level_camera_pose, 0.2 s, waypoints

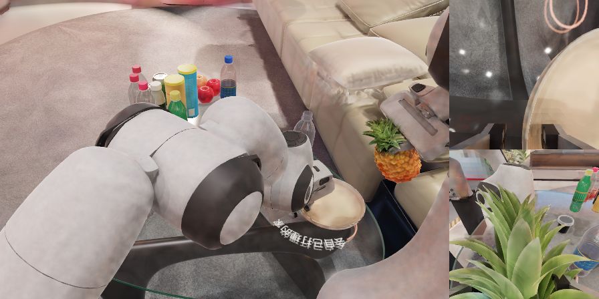R 391 491 638, -76 64 -9, -12 0 99, 50. L 216 724 617, 23 97 9, 90 -25 36, 29. Camera 743, 0 63 77, 100 -1 0
R598623410424564491488500599050 L554681404523597509590475536029

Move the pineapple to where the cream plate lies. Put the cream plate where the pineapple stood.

R598623409424564491488500599009 L554680404523597509590475536028
